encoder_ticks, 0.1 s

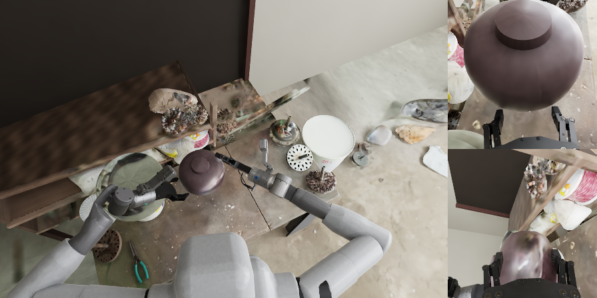R joints 56 61 -70 -114 142 5 -5, 487 -24 303, 59 79 -15, 18 -32 -93, 72. L joints -83 81 79 -125 -79 44 -20, 391 142 263, 40 -63 -66, -84 -54 1, 72. Camera 16 -21 1210, 49 -2 -87, -7 -100 -2
2683,2746,1253,747,3664,2101,1995,72,1103,2974,2946,626,1145,2551,1816,72

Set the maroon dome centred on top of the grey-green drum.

2716,2691,1265,718,3692,2106,1953,72,1066,3011,2914,629,1142,2572,1755,72
